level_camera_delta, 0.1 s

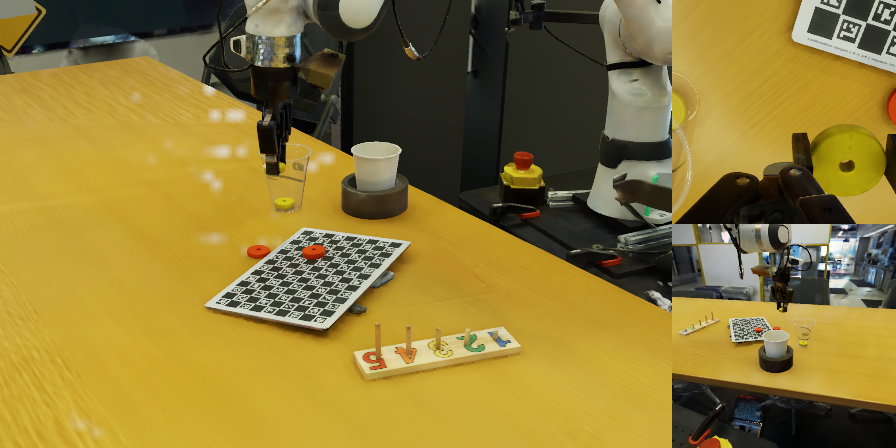R -98 481 1345, -1 100 2, -17 2 -98, 37. Camera 614, 0 40 92, 100 0 0

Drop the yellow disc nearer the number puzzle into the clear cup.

R514490548497498498463
